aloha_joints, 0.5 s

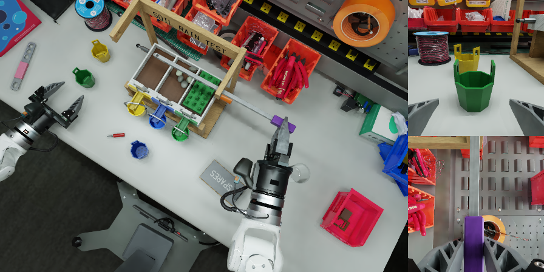R joints -23 -32 25 -97 -16 23 6, 694 -200 290, 97 23 0, 0 0 100, 18. L joints -27 -15 76 -94 -97 -39 1, 557 405 39, 96 -17 -21, -17 -98 0, 72. Camera 488 -102 921, 16 8 -98, 47 -88 0
[-0.478, -0.268, 1.323, -1.641, -1.694, -0.688, 0.023, 0.89, -0.401, -0.564, 0.441, -1.701, -0.271, 0.395, 0.112, 0.22]

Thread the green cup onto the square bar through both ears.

[-0.273, -0.452, 1.184, -1.484, -1.882, -0.731, -0.028, 0.90, -0.401, -0.564, 0.441, -1.701, -0.271, 0.395, 0.112, 0.00]
